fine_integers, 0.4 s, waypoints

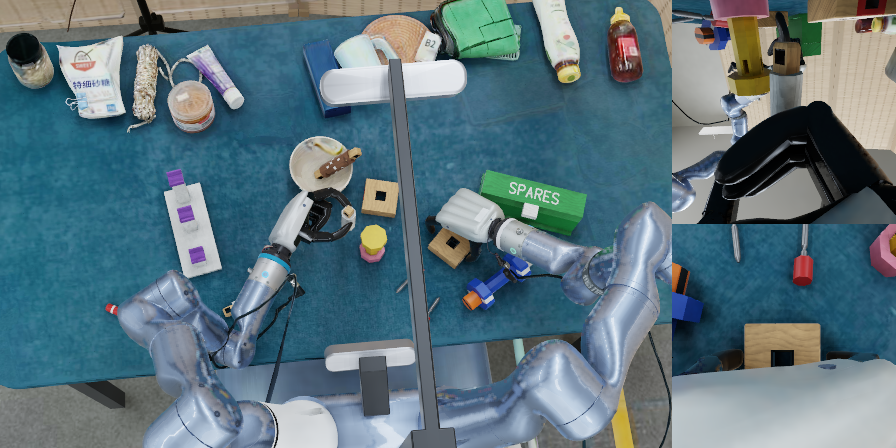R 353 -185 14, -24 24 -94, 70 71 0, 77, tips -10 79 132, -22 142 146, -25 79 89, -39 79 74, -58 82 68. L 386 2 107, -2 -100 5, 100 -2 7, 23, tips 3 97 119, 24 116 143, 24 77 86, 39 75 74, 56 75 66. Camera -133 70 1474, 35 -3 -94, -8 -100 0
35301,-18540,1365,-10721,-26016,-1857,7683,-975,7930,13229,-2217,14184,14624,-2473,7918,8880,-3906,7925,7379,-5751,8232,6798,38644,228,10742,12195,11144,-11985,2316,267,9682,11907,2388,11644,14327,2413,7722,8629,3945,7464,7417,5625,7546,6594

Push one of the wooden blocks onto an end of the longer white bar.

35235,-18648,1256,-10709,-26011,-1822,4118,-904,8441,12858,-2259,13482,14642,-2468,7918,8867,-3906,7925,7379,-5751,8232,6798,38627,213,10745,12197,11144,-11984,0,269,9676,11915,2387,11636,14324,2411,7723,8625,3945,7464,7417,5625,7546,6594
